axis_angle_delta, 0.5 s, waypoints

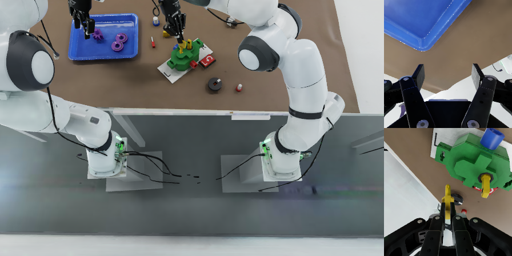R 368 57 186, -47 -28 -84, 81 -51 -28, 10. L 392 462 192, -28 31 -91, -74 -67 0, 68. Camera -281 14 1001, 31 -1 -95, 1 -100 1

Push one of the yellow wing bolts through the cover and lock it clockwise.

right position: -2.0 4.9 -0.4; rotation: -0.52 -0.53 -0.67 21.6; gripper: 0.0
left position: 0.0 0.0 0.0; gripper: 6.8
